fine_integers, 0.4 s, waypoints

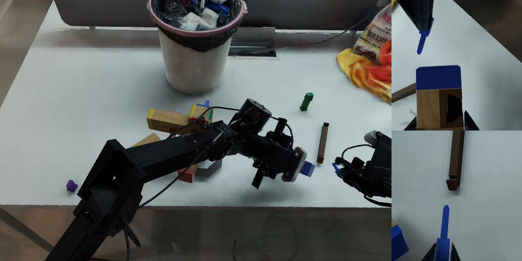R 349 -326 89, 56 24 -79, -24 -87 -44, 10. L 379 -213 78, 3 -84 -54, -76 33 -56, 32. Camera -2 12 716, 58 2 -81, 6 -100 2
34930,-32607,8895,-26217,5115,-7465,1032,37907,-21270,7800,10445,-22334,12424,3182

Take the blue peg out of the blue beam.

35686,-34598,6407,-27022,2357,-11599,0,38788,-20483,8944,14082,-19709,11253,1756
